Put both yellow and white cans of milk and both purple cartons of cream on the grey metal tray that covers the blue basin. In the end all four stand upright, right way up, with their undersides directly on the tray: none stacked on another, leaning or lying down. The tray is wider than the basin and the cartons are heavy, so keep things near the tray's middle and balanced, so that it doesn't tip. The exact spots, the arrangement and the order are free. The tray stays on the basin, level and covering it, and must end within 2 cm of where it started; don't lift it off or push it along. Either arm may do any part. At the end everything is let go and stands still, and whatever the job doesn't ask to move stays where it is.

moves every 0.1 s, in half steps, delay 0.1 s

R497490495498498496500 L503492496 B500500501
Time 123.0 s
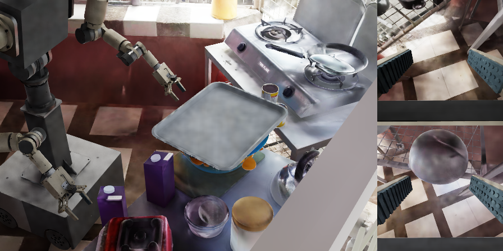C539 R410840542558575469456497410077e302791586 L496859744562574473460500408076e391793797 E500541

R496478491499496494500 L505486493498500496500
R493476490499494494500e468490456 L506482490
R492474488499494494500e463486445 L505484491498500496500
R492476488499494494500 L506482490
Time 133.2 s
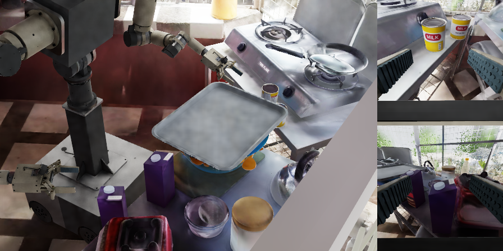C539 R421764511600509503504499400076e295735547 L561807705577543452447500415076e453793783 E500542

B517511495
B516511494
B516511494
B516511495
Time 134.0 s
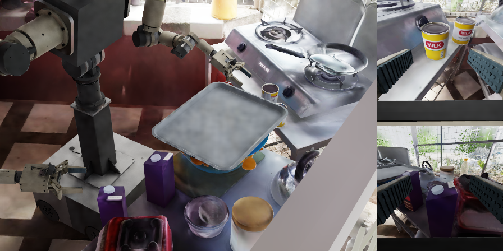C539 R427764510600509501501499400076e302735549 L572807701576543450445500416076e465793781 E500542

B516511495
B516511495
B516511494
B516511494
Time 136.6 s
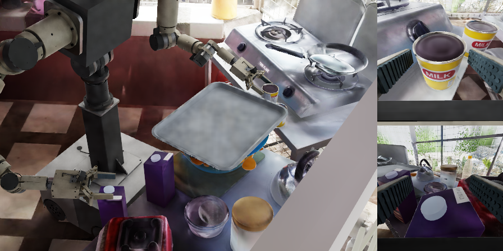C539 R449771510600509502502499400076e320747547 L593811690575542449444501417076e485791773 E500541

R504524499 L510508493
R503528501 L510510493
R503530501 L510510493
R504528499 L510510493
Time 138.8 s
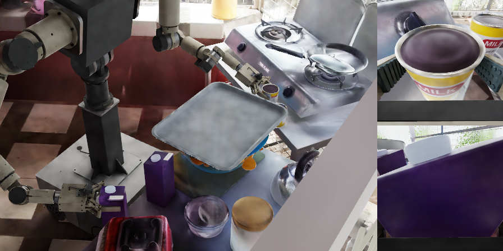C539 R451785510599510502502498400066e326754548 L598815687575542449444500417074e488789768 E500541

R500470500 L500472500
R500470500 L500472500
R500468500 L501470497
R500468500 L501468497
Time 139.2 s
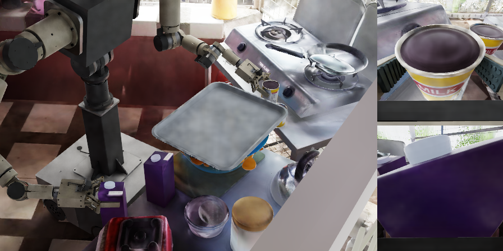C539 R451780510599510502502498400066e324752548 L598810687575542449444500417074e490789769 E500541

R502468499 L502470499
R502474499 L502476499
R500486500 L500488500
R500494500 L500496500
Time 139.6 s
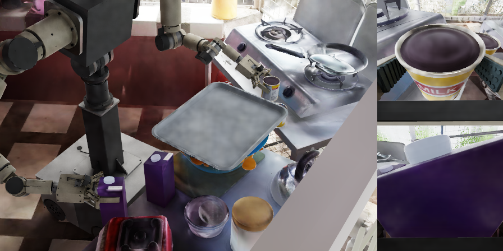C539 R451775510600510502502498400066e323749547 L598805687575542449444500417074e492789769 E500541

hold
hold
hold
R503486505 L498490494
R507478510 L495484489500504500490
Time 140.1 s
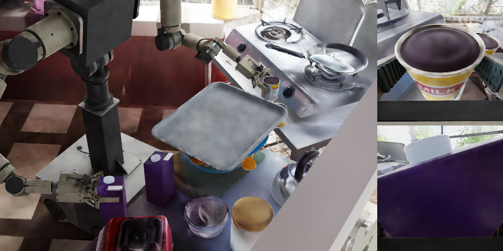C539 R451774510600510502502499400066e322749547 L598805686575542449444501417074e492789769 E500541

R506474513502502499490 L494484487
R506474513 L495484489
R507476514 L495484489500502500490
R508476512499502498490 L495482489
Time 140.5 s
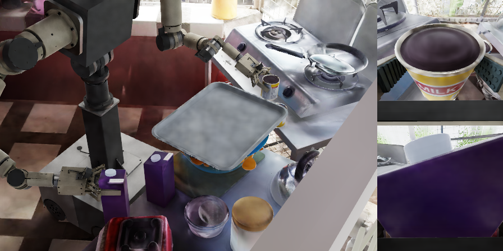C539 R453770513600509501501500400066e321748547 L596802684574543448442500418074e493788769 E500541

R508474512 L495482489500504500490
R505478511 L495486489
R505478511 L496486491
R508476512 L495484489499502498490
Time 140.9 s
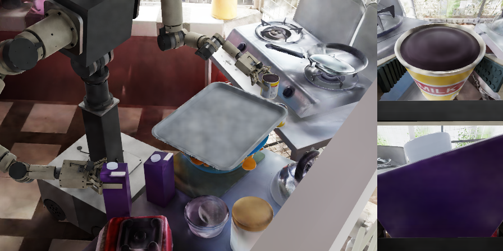C539 R454764515600509500500499400066e319746547 L595799682573543446440500420074e495788768 E500541

R508474512500502500490 L495484489
R506474513 L495484489500502500490
R506474513 L494482487500504500490
R508474512 L495482489
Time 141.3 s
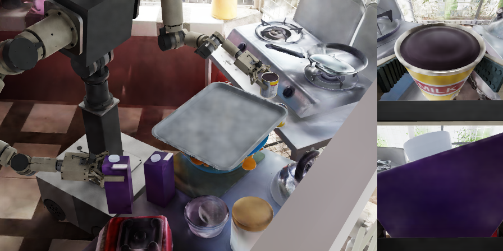C539 R456759518600509499499499400066e318745547 L594796679572542445439500421074e496787767 E500541

R508474512499502498490 L495484489500502500490
R505480511 L495486489
R506480513 L496484491500502500490
R508476512 L495484489500504500490
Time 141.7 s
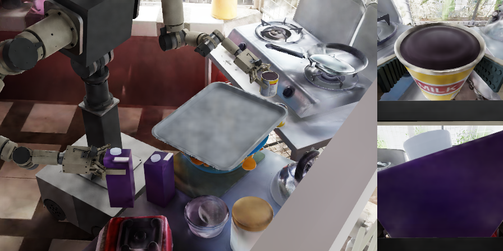C539 R457755520600509498498499400066e318744547 L593793677571543444438500422074e497786766 E500541

R508474512500502500490 L495484489
R506474513 L495482489499502498490
R507472514 L494482487
R508474512 L494484487500502500490
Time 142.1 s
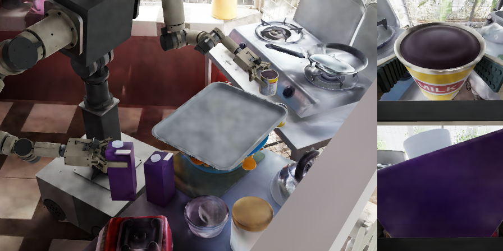C539 R459750523600509497497499400066e318743546 L592790674570542442436500423074e498786764 E500541

R508474512500502500490 L494484487500504500490
R505478511 L496486491
R505478511 L497486492
R508476512499502498490 L493484490500502500490
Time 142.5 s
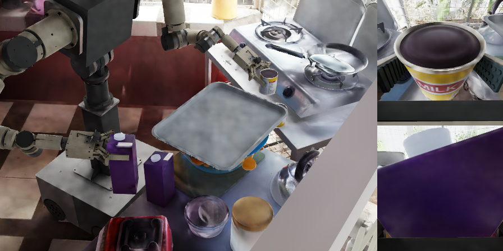C539 R460746525600509496496499400066e318741545 L591788673569543441435500424074e500785763 E500541

R506474513 L494482487500504500490
R507474514 L495482489
R508476512 L495482489499502498490
R508474512500502500490 L494484487497504499490
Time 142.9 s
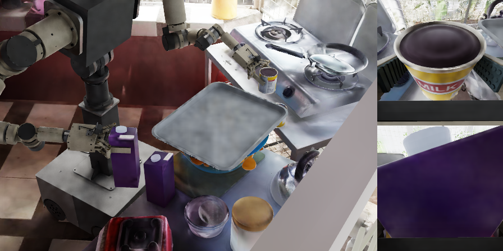C539 R462740528600508495495499400066e319740544 L589784670568542440433500426074e501784761 E500541

R506474513 L494484487
R505478511 L496486491
R508478512 L496486491500502500490
R509476513499502498490 L493484490
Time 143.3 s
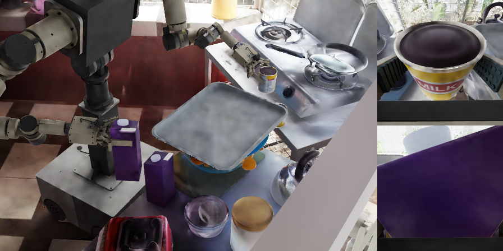C539 R463736530599509494494499400066e320738543 L588782668566542438432500427074e502783760 E500541

R510476515 L494484487500504500490
R511478517 L493484486
R512476514500502500490 L495484489500502500490
R510476512 L494484487500504500490
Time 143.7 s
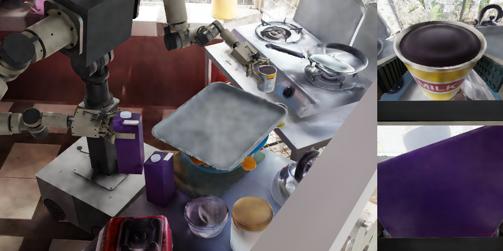C539 R466731533599508492493499400066e323737542 L587779665565543437430500428074e504781758 E500541

R510474515 L494484487
R508480512 L496486491
R512484514499502498490 L495488489499502498490
R517486515 L493488486
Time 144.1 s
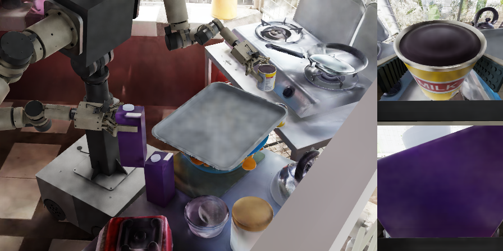C539 R467727536599508492492499400066e325736540 L586776663564542436429500429074e505780757 E500542

R519486518 L493488486500504500490
R519486518500502500490e533524495 L493486486
R519486518e537530498 L494486487
R519486521 L493486486500502500490
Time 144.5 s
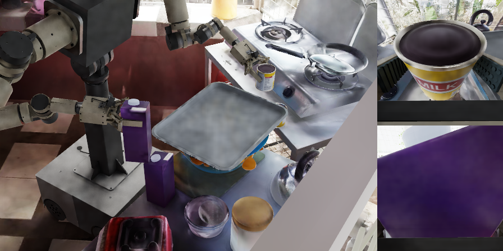C539 R472725540599508490490499400066e332740539 L584774659563542434428500431074e506779755 E500541

R519484518499502498490 L493486486500504500490
R514488515 L493490490
R515494516 L493492490
R520498516e543538508 L493490486498502501490
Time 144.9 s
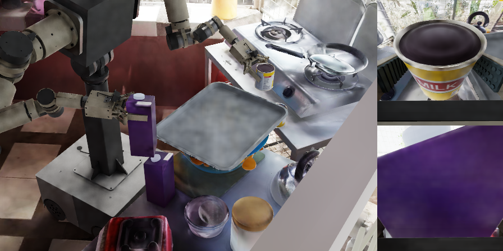C539 R476723543599508489489498401066e340744539 L582772657561542433426500432074e506778753 E500541

R523498516e550546510 L492490484
R524500518502502499490 L492490484500502500490
R524500518 L492490484500504500490
R524498518 L493490483
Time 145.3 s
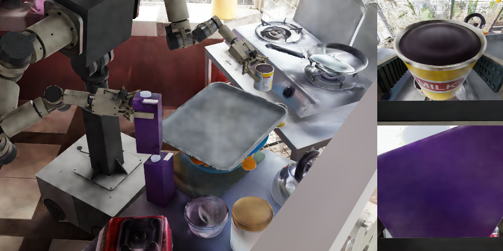C539 R480723546599508488488498401066e347750540 L581770653560543432425499434074e506776751 E500541

R523498516 L493490483
R519498514499502498490e540532517 L494490487499502498490
R519500514e543538522 L492494488
R521502517 L493496486500502500490
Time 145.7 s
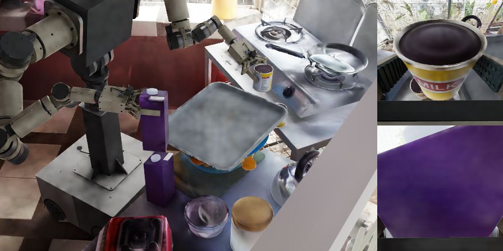C539 R484723549599507487487498401066e355754542 L580769650559542431424500435074e507775749 E500541

R522502515 L491496482
R523502516500502500490 L491494482500504500490
R523502516e546530527 L491494482e512492500
R523502516e544534531 L492494484
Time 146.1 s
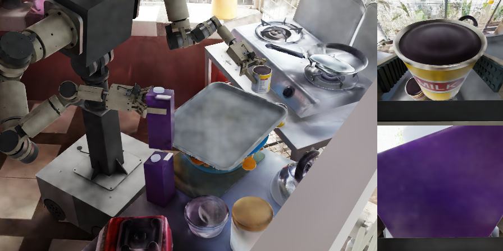C539 R490724552599508486486497401066e363758546 L577768646557542430423499436074e507774747 E500541

R524502518502502499490 L492496484500502500490
R519502514 L493496486
R519502514 L494496487500502500490
R522502515 L492498484499504498490
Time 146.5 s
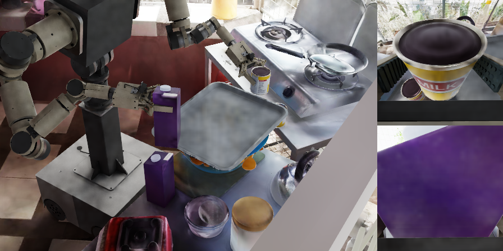C539 R494725555599507485485498401066e371763551 L576768643556543429422499437074e508773746 E500541

R523502516e535522532 L491498482
R523502516500502500490e537526538 L492500484
R523504516 L491498482500502500490e513490498
R523504516 L491498482e517490503
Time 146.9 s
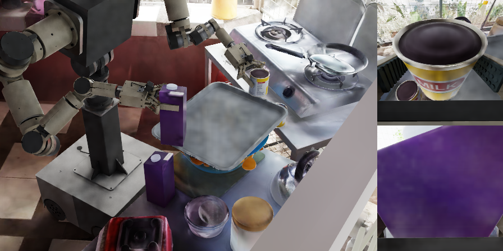C539 R499726558598508484484498401066e378766556 L574768639555542428421499439074e508772744 E500542

R523502516501502497490 L492498484500504500490
R519500514e525516531 L493498486
R519504514e525516531 L494500487
R522504515 L492500484500502500490
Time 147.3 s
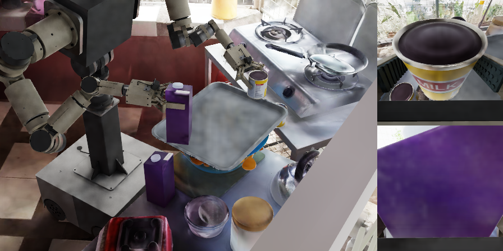C539 R504727561598507483483498401066e382768561 L572768636554542427420499440074e510771744 E500542

R523506516 L491502482
R521506517500502500490 L492500484500504500490
R521504517e526510533 L492500484e511492502
R523504516e526512536 L492502484500502500490
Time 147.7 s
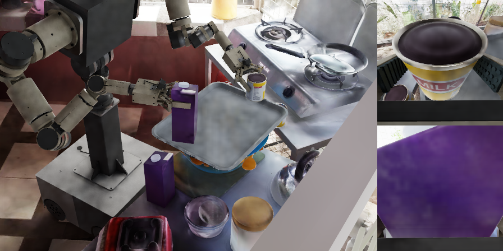C539 R509728564598507482482498402066e387769565 L570768632552542426418499442074e510770742 E500542

R523506516 L492502484500504500490
R518504512500502500490 L493500486
R518504512 L493500486
R520506516 L492502484499502498490
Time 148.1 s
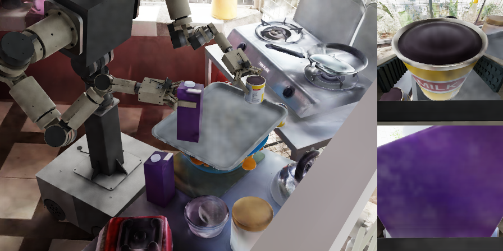C539 R513730567598507481481498402066e391771571 L569769629551542425417499444074e511768742 E500542

R521506517499502498490e518510534 L491502482e511492502
R523508516e519510540 L490504485500502500490e513490501
R523508516 L493502486500504500490
R520506516 L492502484
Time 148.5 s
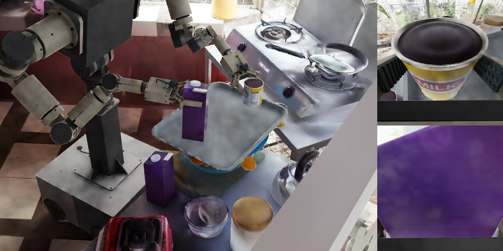C539 R518732570598506480480498402066e394772577 L567770626549542424416499446074e511767741 E500542

R521506517 L492502484500502500490
R519506514500502500490e515504531 L493502486
R518506512e515506533 L493502486500502500490
R520508516 L492502484e512490500
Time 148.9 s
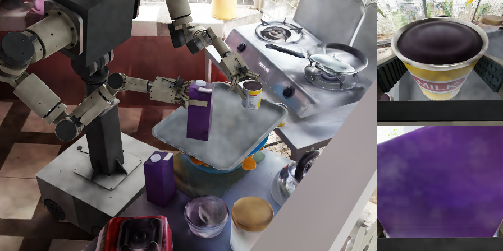C539 R522733573598507479479498402066e397772582 L565771622548542423415499447074e511766740 E500542

R520508516500502500490 L491502482500504500490e514488500
R520510516 L492502484
R521508517 L492502484
R520508516 L492502484498502501490
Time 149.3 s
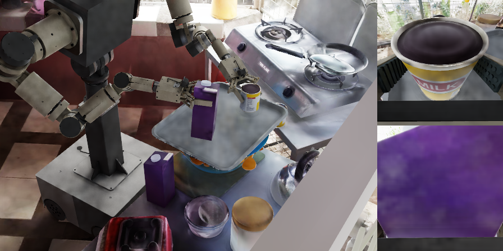C539 R526736576597507478478498402066e400772587 L563772619547542422414499448074e513764739 E500542

R521508517499502498490e511500528 L492502484e509490499
R518506512e509500525 L494502487500502500490e512490500
R519508514 L494502487
R520508516 L490504485500504500490
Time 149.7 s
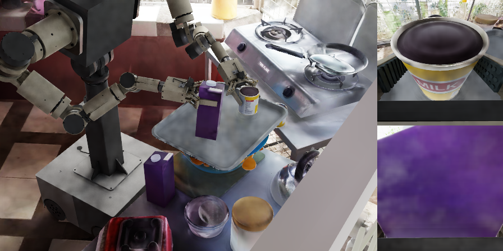C539 R531738579597506477477498403066e402772591 L562772615545542421414499450074e513763737 E500542

R520508516500502500490 L489504483
R520508516 L492502484499502498490
R521508517 L492502484499504498490
R521508517 L492504484e508488495
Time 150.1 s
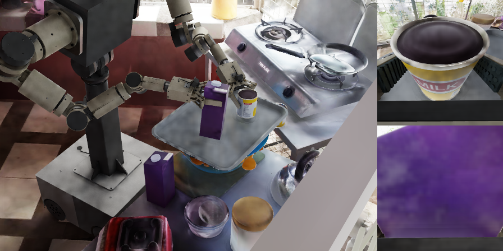C539 R535740582597506476476498403066e404771594 L559774612543542420412499452074e512762736 E500542

R520506516499502498490 L492502484500502500490e508486495
R518504512e509488496 L494502487
R515506512e508488490 L496502493
R514506510 L498502497
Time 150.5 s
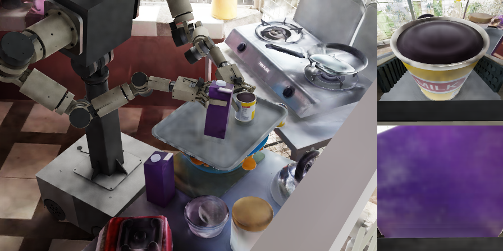C539 R539742584597506475475498403066e406769596 L558774609542542419412499453074e513760735 E500542

R514506510 L498502497
R511504510 L498502497
R511504510500502500490 L499502498
R510504508 L501502497
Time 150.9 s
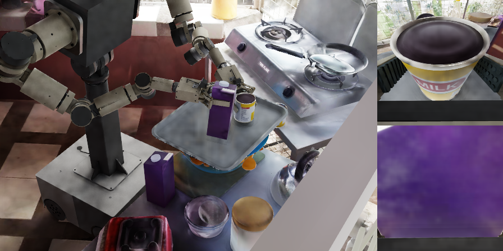C539 R542744586596506474474498403066e407768596 L558775609542542419412499453074e512760734 E500542

R508502509e505490489 L501502497
R507502507e505490485 L499500498
R508502504
R506502506 L499500498
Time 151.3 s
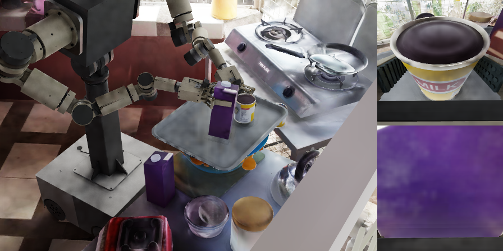C539 R543745587596506474474498403066e408767596 L558776608542542419412499453074e512760734 E500542

R506500506
R506500506 L499500498e508494502
R502502503 L500502500e509496503
R501502502 L501502502
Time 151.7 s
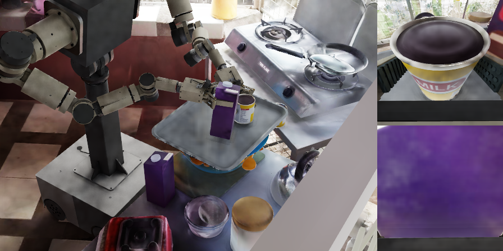C539 R544746588596506474474498403066e409766596 L557776608542542419412499453074e513760734 E500542

R501504502 L500502500
R499502503e501496487 L500502500
R499502503e501494487 L500502500
R501502502 L500502500
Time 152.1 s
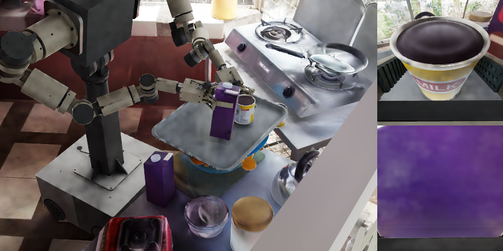C539 R544747588596506474474498403066e409766595 L557777608542542419412499453074e513760734 E500542

L500502500
R501502502 L500502500
R501504502 L500502500
R501504502 L500502500
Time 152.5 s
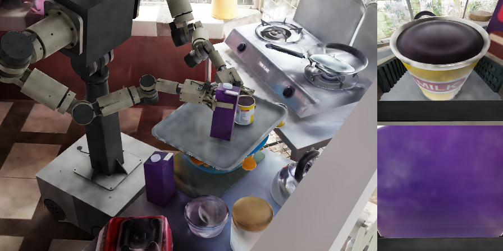C539 R544748588596506474474498403066e409766595 L557777608542542419412499453074e513760734 E500542

R501502502 L500502500
R499502503 L500502500
R499502503
hold
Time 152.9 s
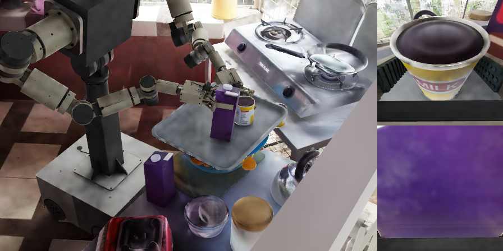C539 R544749588596506474474498403066e408766595 L557778608542542419412499453074e512760734 E500542

hold
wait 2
R501504502 L500502500
R501508502 L500504500
R500510500 L501504502
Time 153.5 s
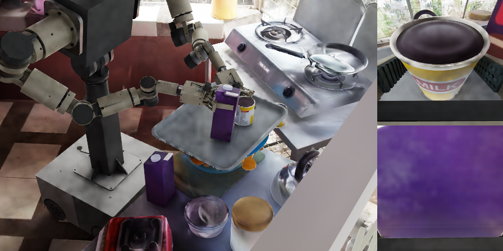C539 R545749588596506474474498403066e408767596 L557778608542542419412499453074e512761734 E500542

R500510500 L501504502
R500506500500502500514 L500502500500502500514
R500504500500502500509
R500504500500500500508
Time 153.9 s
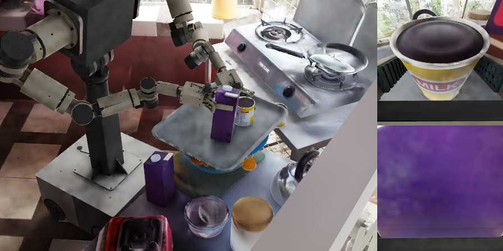C539 R544750588596505474474498404073e408767596 L557779608541541419411499454075e512761734 E500542

hold
hold
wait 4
R496490501 L497506507
R492478503 L493512514
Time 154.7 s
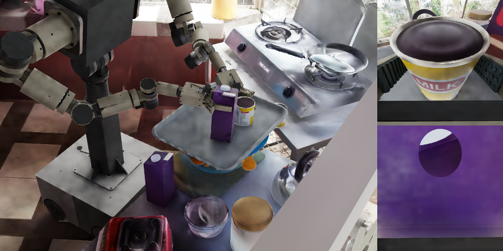C539 R544750589596505474474498404075e408767596 L557779608541541419411499454075e512761735 E500542

R491474504 L490514518
R491472504501500497500 L490514518
R489472502 L492514517
R492480503e500496486 L493512514
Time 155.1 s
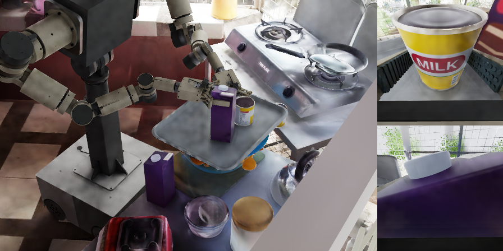C539 R542745589596504474474498404075e408767595 L555782611541541419411499454075e512765738 E500542

R492480503499500498500e501496487 L493500514
R491474504 L492488517
R491472504499500498500 L492484520e489516509
R491472504 L492486520e486516507
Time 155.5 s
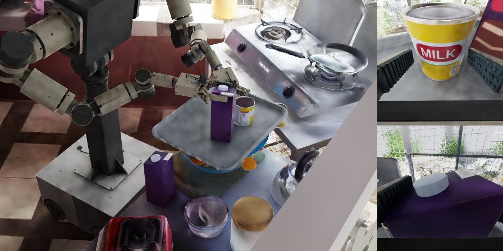C539 R540739590596503474474498404075e408766594 L553780616541541419411499454075e512767741 E500542

R489474502498500497500 L489488519
R494484502 L493492512
R494484502 L496488508
R491476504 L495480511
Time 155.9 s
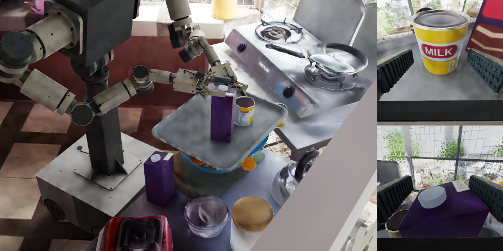C539 R538735590596502473473497404075e408766593 L552778619541542419411499454075e510769743 E500542

R489474505 L495478511
R491474504501500497500 L495478511e489504495
R491472504 L495476511e488504493
R495482503 L496486505
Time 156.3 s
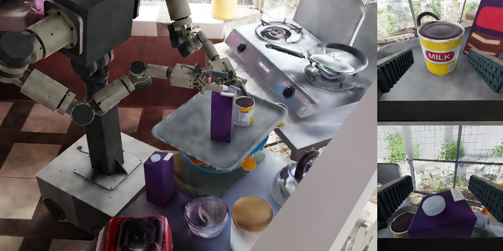C539 R536730591596501473473498404075e409765593 L551773621541542419411499454075e510770743 E500542

R498494501 L498496501
hold
hold
hold
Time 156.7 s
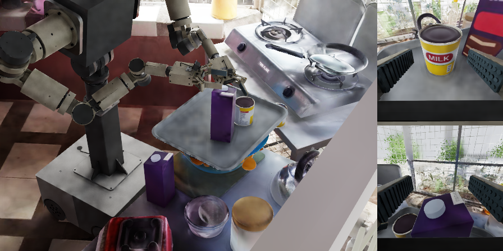C539 R536729591596501473473498404075e409765593 L550772621541541419411499454075e510770743 E500542

R489498495 L507500510500498500500
R479498490 L512502521
R475500488500502500500 L511502524500496500500
R475500488 L512502526
R477498487500502500500 L511502524500496500500
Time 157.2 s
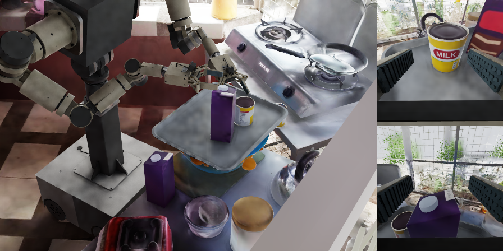C539 R531729589596501473473498404075e407767592 L552772625543541420412499452075e510771745 E500542

R477500487 L514502524e488512508
R475500488501502502500 L512502526501496502500e488514508
R486500493 L504502514
R488504493 L506502513
